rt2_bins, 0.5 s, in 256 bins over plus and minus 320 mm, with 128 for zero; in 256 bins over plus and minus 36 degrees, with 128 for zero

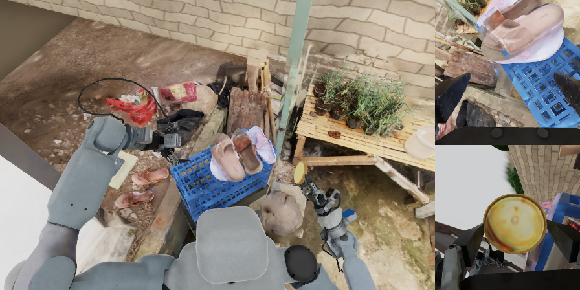R 281 -296 373, 75 45 47, 51 4 -86, 79. L 393 90 464, 23 -70 -68, -90 12 -42, 100. Camera -101 23 1217, 54 -3 -84, -10 -99 -3

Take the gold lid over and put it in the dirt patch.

0 123 137 134 158 111 155 161 110 105 129 112 126 122 3
